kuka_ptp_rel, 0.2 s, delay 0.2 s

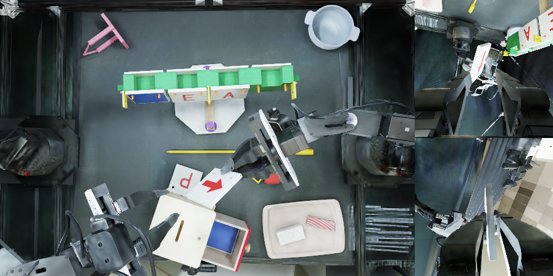R joints -13 -20 35 81 35 65, -38 -38 315, -39 86 -31, -78 -49 -38, 7. L joints -36 -12 7 55 68 -71, -89 65 367, 36 -78 -51, 91 42 -1, 32. Camera 4 -9 862, 4 1 -100, 0 -100 -1

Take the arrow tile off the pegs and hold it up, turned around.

R: PTP_REL {A1 0.46, A2 0.77, A3 0.13, A4 3.05, A5 -0.23, A6 3.90}
R: GRIP(0.0)
L: PTP_REL {A1 -0.11, A2 0.09, A3 -0.06, A4 0.05, A5 0.07, A6 -0.10}
L: GRIP(31.8)
